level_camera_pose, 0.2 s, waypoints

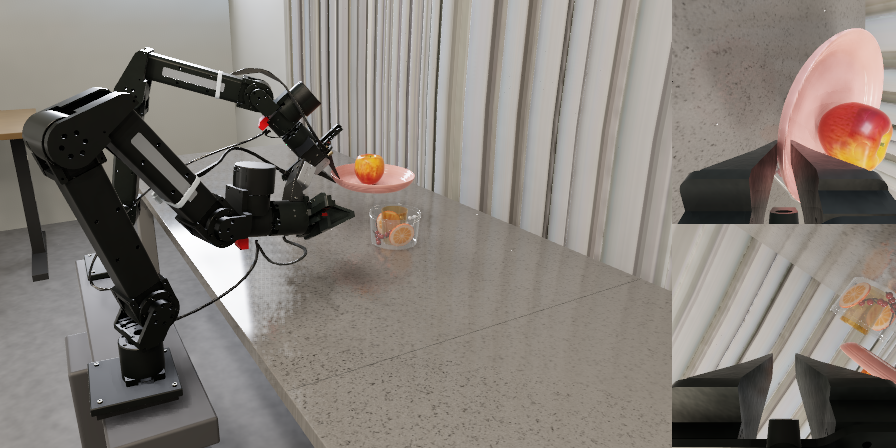R 17 326 926, 87 14 48, -48 52 71, 18. L -5 337 1228, 65 75 11, 74 -66 12, 11. Camera 457, 0 34 94, 100 0 0
R504581482587514548452552571018 L499584557565575511574434512011

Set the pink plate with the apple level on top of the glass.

R499581468586516548451553570017 L504578544569572506572431506000
